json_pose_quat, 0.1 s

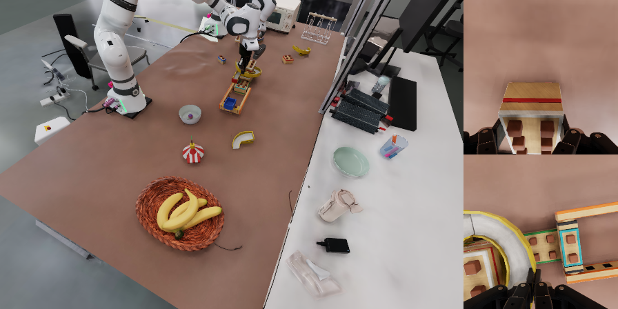R 455 -44 112, 0 -1 -100, -4 -100 1, 3. L 247 457 37, -49 -8 -87, 17 -99 0, 64. Camera 851 -1151 851, -20 55 -81, 90 43 7
{"right": {"position": [0.455, -0.044, 0.112], "rotation": [0.004, 1.000, -0.019, 0.000], "gripper": 0.003}, "left": {"position": [0.247, 0.457, 0.037], "rotation": [0.022, 0.962, 0.082, -0.258], "gripper": 0.064}}

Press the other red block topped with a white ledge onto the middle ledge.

{"right": {"position": [0.456, -0.044, 0.112], "rotation": [0.002, 1.000, -0.019, 0.004], "gripper": 0.014}, "left": {"position": [0.253, 0.446, 0.063], "rotation": [0.022, 0.962, 0.094, -0.255], "gripper": 0.024}}
